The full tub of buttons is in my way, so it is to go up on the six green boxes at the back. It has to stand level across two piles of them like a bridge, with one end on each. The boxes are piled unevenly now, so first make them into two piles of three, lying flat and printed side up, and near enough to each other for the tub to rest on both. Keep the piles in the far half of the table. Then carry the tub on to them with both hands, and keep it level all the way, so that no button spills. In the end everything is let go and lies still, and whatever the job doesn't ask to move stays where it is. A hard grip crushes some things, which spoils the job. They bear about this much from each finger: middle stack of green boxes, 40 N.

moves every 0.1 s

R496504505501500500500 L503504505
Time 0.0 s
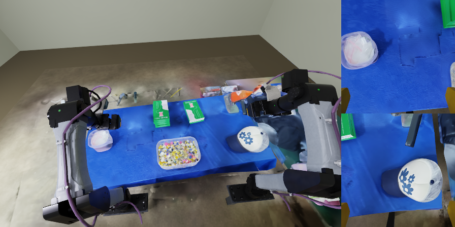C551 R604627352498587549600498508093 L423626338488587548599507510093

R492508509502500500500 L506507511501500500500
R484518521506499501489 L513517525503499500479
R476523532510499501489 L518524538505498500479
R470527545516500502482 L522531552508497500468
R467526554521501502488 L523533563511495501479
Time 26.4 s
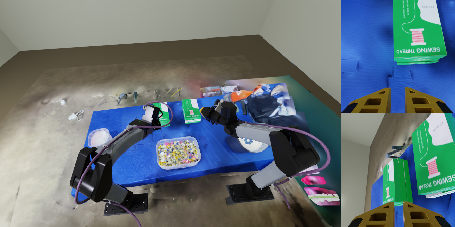C551 R540663383441537571555583503007 L468666366489573567599501515010

R506514442497499450514 L505513441494496499506
R508518445498500450519 L504515443494496500514
R510514451500500450512 L503517445494496500509
R511510459503500452508 L501519447494495500511
R511506465506500454500 L499521448494495501507
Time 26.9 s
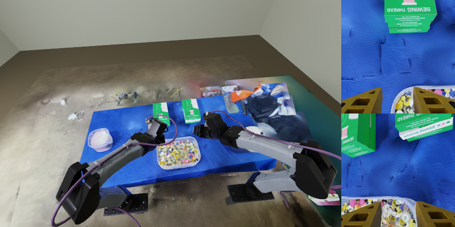C551 R535672354462572559591539512029 L474671347491576565599499515028

R513509470508502461500 L498520452494495501500
R512512474508504468500 L497521454494495501500
R513515485508507478500 L493517464495495502500
R510513493508509487500 L491514472496495502500
R509505504509511495500 L488509482497495503500
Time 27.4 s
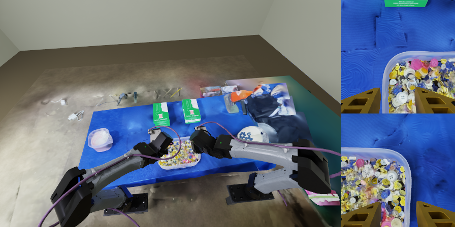C551 R535678338482580558597506522030 L478676336492578563599497516030

R509502510508511498500 L488506486497496503500
R510501514507511499500 L488505488497497504500
R509499515506510500500 L488505489497498504500
R508499514506509500500 L488505489497499504500
R508499514506509500500 L488505489497499504500
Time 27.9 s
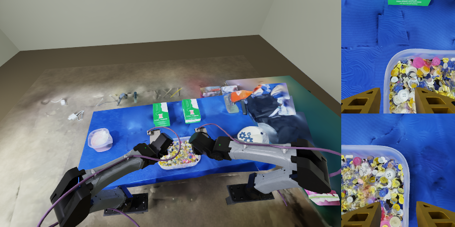C551 R535678337484579559598504520030 L477676335491578562598496518030

R507499514506509500500 L490505491497499504500
R506498513506508500500 L493504493498499503500
R503498510505505501500 L496503496
R501497507504503502500 L498502498
R499497506502502502500
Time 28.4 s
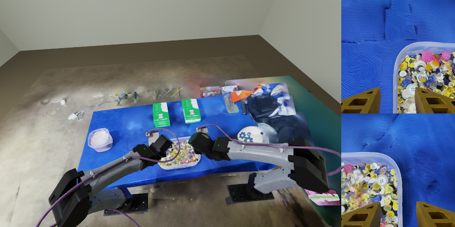C551 R537679340489577563599502514030 L474677332488579560598500519030

R498496504
R498497503
R497497501
R497498501
R498498500
R498498501
R498498500
R498498500
R497498500
R497498500
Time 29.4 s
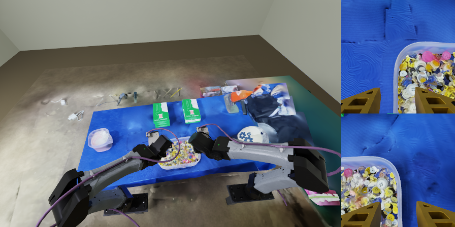C551 R537678340489576564599503513030 L474677332488579560598500519030

R498498500
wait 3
R499504500 L501503502
R499508501 L501507502500501500500
R499516503 L501515503
R499524503 L502522505500502499500
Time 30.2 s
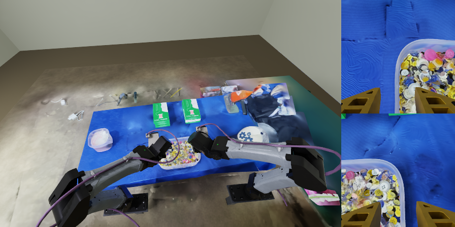C551 R536679342489575565599504512030 L474680332488579560598501519030

R501530501 L503525505
R503533498 L505526505
R503529498 L506522506
R502524498 L506518506
R502518498 L506513506
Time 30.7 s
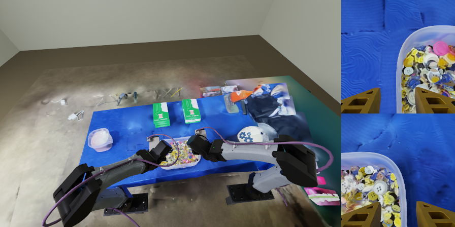C551 R536687342489576565599504512030 L473688331488579560598501519030

R502515497 L505509506
R503512497 L505506505
R504511496 L504505504
R506511495499498498500 L502506503
R507511495499498498500 L502506502
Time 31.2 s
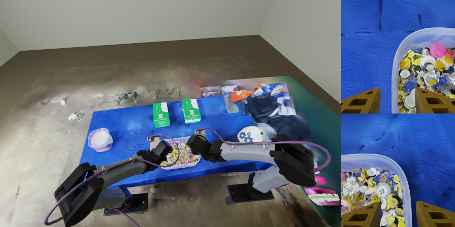C551 R535688343488575566599506512030 L474689332489578562598499519030

R507512495498498497500 L501506502
R506510495498498497500 L501505501
R505508496499498498500 L501503501
R503505497 L502502500
R502503498499499499492 L501501500500501500492
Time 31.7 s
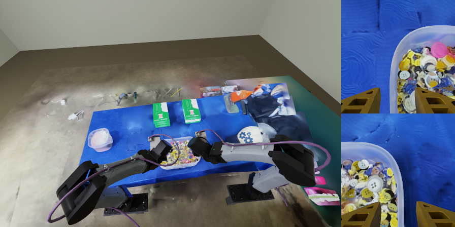C551 R537691341489576564599504513028 L475690333490579560598500517028

R500500500500500500492 L500500500500501500492
R499499501500500500484 L500500499500500500484
R499499501500500500486 L500500499500500500485
R499499501500500500488 L500500500500500500488
R499499501500500500492 L499499500500500500492
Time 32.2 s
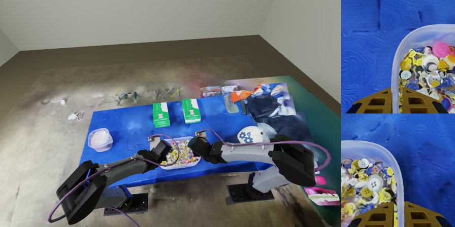C551 R537691341489576564599503514003 L474691333489579560599500517003

L501499500500500500495
L502499499
L502499499
hold
R499496501 L501496500
R499493501 L500493500
R499484501 L500484500
R499475501 L501475500
R499466501 L501466500
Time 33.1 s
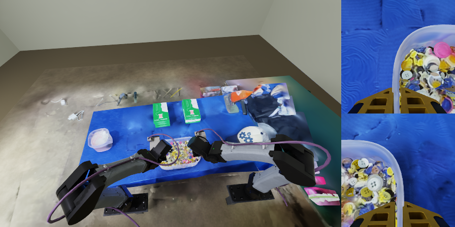C551 R536690341489578562599502515002 L474690332488580558598501519002

R500459502502501502499 L501459503
R502461503504501502499 L503461504504502499498
R502467503504502502499 L503467505504502499498
R502475503504501502499 L503475504504502499498
R502479503504502502499 L503479504504502499498
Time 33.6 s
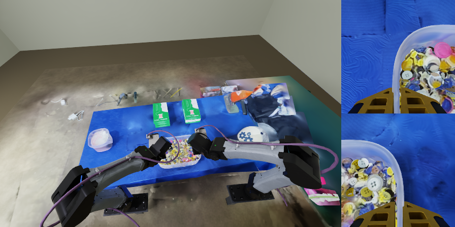C551 R536684341489578561599503515002 L474683332488581558598501519002

R502480503504502502499 L503480505504502499498
R502480503504502502499 L503480505504502499498
R502480504504501502499 L503480505504502499498
R502481504504501502499 L504480505504502499498
R501483504504501502499 L503483505504502499498
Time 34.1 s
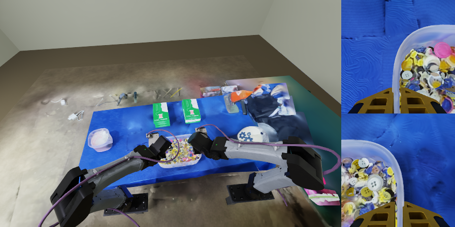C551 R536682341488578562599503515002 L474681332488580558598501518002

R501488504504501501499 L502488504503501500498
R500493504503501501499 L502494503
R500496503 L502497502
R500498503 L502499501
R499498503 L501499501
R499499502
R499499502
R499499502
R499499502
R499499502
R499499502
hold
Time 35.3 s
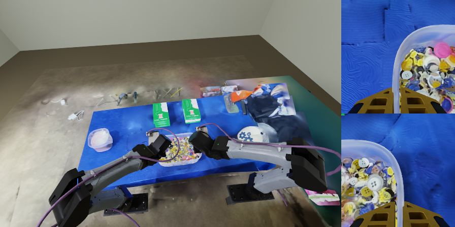C551 R537679341488576563599504514002 L474678333488579560598501517002

hold
R499496506 L501498505
R499493511 L501495510
R499487524 L501488523
R499483535 L502485533
R498482546 L502484544
R496485551497499499499 L501488549497501498498
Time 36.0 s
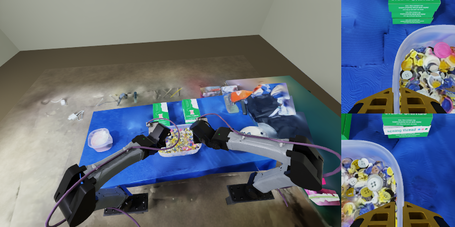C551 R537671354488574567599504514002 L474670345487576563598501518002

R496490553496499499499 L501493551496501498498
R496494553496499500499 L501495551496501498498
R496497552496499500499 L502498551496502498498
R495499552496499501499 L502500550496502498498
R494502550496498501499 L501503548496501498498
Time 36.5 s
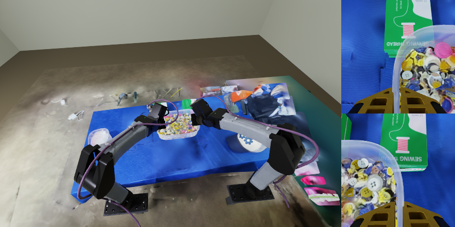C551 R536665374489574566599502514002 L474664366487577563598501519002

R494504548496498501499 L501504546496501498498
R494507546495498502499 L501507544495501498498
R493509545495498502499 L500508542495501498498
R492511543495498502499 L500510540495501499498
R492512541495498502499 L500512538495501499498
